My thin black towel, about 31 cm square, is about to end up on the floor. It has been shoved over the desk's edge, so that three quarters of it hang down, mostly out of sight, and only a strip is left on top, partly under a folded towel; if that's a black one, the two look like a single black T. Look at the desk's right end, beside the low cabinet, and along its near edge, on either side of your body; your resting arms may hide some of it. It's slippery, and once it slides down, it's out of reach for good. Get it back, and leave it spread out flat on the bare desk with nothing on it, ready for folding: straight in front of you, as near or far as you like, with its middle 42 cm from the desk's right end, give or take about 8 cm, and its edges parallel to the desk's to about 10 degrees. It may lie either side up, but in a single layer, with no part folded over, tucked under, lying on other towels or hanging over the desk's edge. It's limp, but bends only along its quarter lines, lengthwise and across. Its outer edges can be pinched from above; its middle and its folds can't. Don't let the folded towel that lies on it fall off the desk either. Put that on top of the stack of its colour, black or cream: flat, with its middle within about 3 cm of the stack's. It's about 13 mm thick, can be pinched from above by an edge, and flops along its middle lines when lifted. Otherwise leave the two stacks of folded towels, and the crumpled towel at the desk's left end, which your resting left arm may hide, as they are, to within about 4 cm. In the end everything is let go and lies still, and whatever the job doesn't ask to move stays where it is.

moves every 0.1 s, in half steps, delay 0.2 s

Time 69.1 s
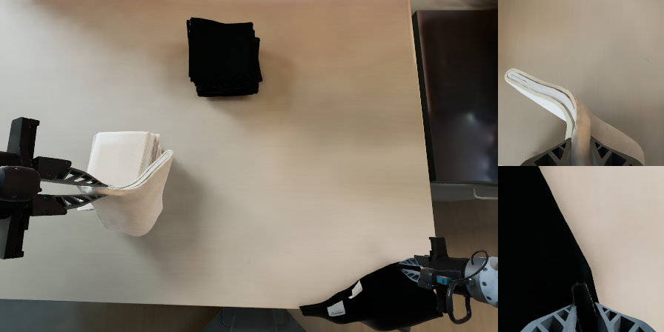C578 R587671224463593501503500600009e622555172 L452592260547588506500507400009e384545190

R475496516502500502492 L478502504
R469496518 L474502506500500502492
R471496516 L474502506
R471496514 L478502504
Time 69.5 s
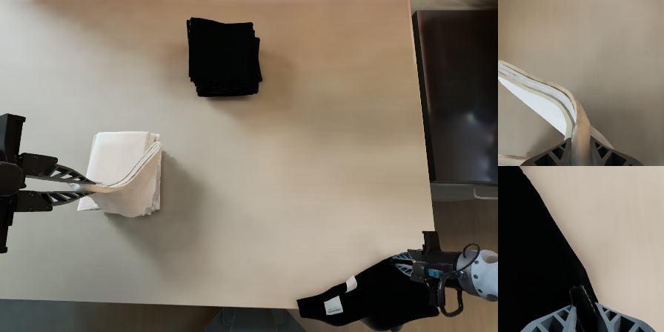C578 R583670227463593502503499600009e622555175 L448592261546589505500506400009e384545189

R473498514 L478502504500502500492
R471498516502500500492 L476502506
R469498516 L474502506
R469496514 L474504504498500502492
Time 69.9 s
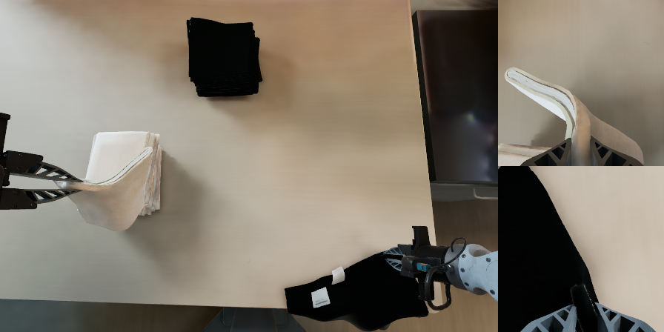C578 R578670230463593502503499600009e622555178 L443592261546589505498507400009e383545188

R473496512502500502492 L476504504
R473498514 L478502506
R471498512 L476502506500500502492
R469498512 L476502506
